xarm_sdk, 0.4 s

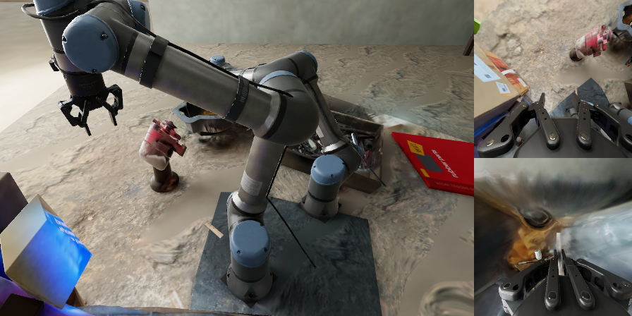R 767 -386 100, 6 -5 -100, -65 -76 0, 9. L 372 387 514, 16 -4 -99, -10 -99 2, 61. Camera -307 589 892, 55 -56 -62, -72 -69 -1
right.set_servo_cartesian([767.2, -385.7, 100.0, -179.9, -4.8, -40.2])
right.set_gripper_position(90)
left.set_servo_cartesian([372.0, 387.1, 514.0, 178.7, -9.6, -5.4])
left.set_gripper_position(595)

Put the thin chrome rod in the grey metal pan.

right.set_servo_cartesian([767.1, -385.8, 83.1, -180.0, -4.9, -40.2])
right.set_gripper_position(0)
left.set_servo_cartesian([372.0, 387.2, 514.1, 178.6, -9.6, -5.4])
left.set_gripper_position(598)
